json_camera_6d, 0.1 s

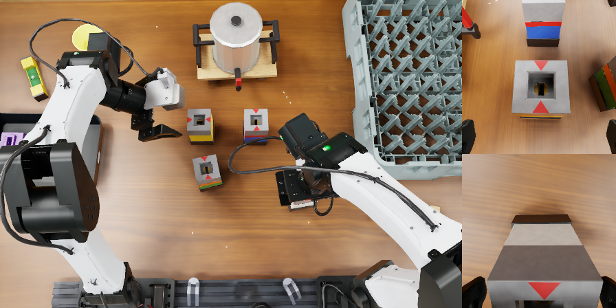R 156 79 831, 0 30 95, 99 -15 5, 81. L -118 -86 835, 71 19 68, 2 96 -29, 92. Camera 898, -1 -30 -95
{"right": {"position": [0.156, 0.079, 0.831], "rotation": [-0.156, -0.942, 0.296, 0.988, -0.149, 0.047], "gripper": 0.081}, "left": {"position": [-0.118, -0.086, 0.835], "rotation": [0.708, -0.223, -0.670, 0.022, 0.955, -0.295], "gripper": 0.092}}

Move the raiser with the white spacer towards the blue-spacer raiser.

{"right": {"position": [0.156, 0.079, 0.831], "rotation": [-0.154, -0.943, 0.295, 0.988, -0.148, 0.045], "gripper": 0.078}, "left": {"position": [-0.118, -0.086, 0.835], "rotation": [0.708, -0.223, -0.671, 0.021, 0.955, -0.295], "gripper": 0.092}}
